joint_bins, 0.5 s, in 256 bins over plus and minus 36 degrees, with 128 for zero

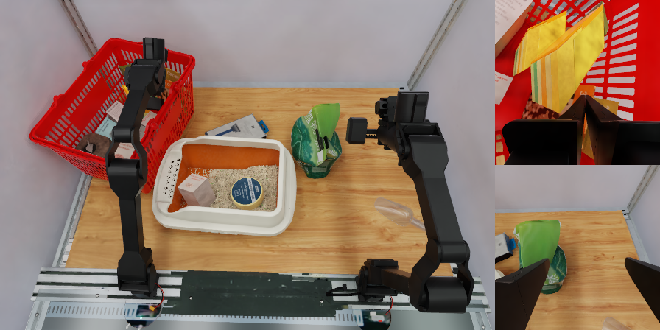R joints 0 71 73 -44 0 1, 354 -309 271, 75 -1 -67, -2 -100 0, 86. L joints -3 132 129 -45 -18 -85, 603 329 186, 66 28 -70, 75 -13 65, 0. Camera -158 2 945, 50 3 -86, 2 -100 -2

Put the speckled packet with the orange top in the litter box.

128 128 128 128 128 128 255 128 128 125 129 128 128 0
